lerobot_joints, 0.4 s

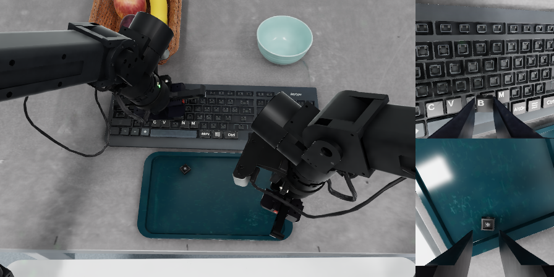R joints 47 83 48 -47 -3 -18, 166 -112 55, 3 14 -99, 91 -41 -3, 24. L joints -31 107 69 -30 10 -29, 340 64 47, 21 -33 -92, -9 -94 32, 14. Camera -33 5 623, 48 0 -87, -1 -100 0
{"right_j1.pos": 47.4, "right_j2.pos": 82.9, "right_j3.pos": 48.1, "right_j4.pos": -46.8, "right_j5.pos": -3.2, "right_j6.pos": -18.0, "right_grip.pos": 27, "left_j1.pos": -31.5, "left_j2.pos": 106.8, "left_j3.pos": 69.5, "left_j4.pos": -30.5, "left_j5.pos": 10.2, "left_j6.pos": -28.9, "left_grip.pos": 16}

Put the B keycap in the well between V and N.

{"right_j1.pos": 50.4, "right_j2.pos": 90.3, "right_j3.pos": 54.8, "right_j4.pos": -53.7, "right_j5.pos": 1.7, "right_j6.pos": -12.4, "right_grip.pos": 26, "left_j1.pos": -34.8, "left_j2.pos": 109.9, "left_j3.pos": 73.2, "left_j4.pos": -34.5, "left_j5.pos": 1.4, "left_j6.pos": -30.9, "left_grip.pos": 9}
